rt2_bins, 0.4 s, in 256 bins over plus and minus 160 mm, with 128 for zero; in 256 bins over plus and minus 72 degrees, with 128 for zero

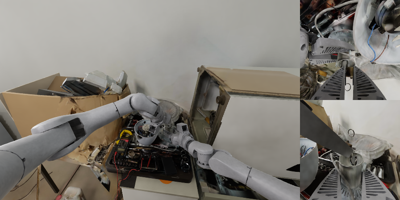R 688 -102 63, 87 32 -37, 34 -94 0, 64. L 688 -85 130, 61 -35 -71, 55 84 5, 21. Base. Camera 45 31 644, 88 0 -47, 0 -100 1

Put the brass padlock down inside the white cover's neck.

0 128 128 128 128 128 128 135 129 127 121 128 128 128 231 128 128 128
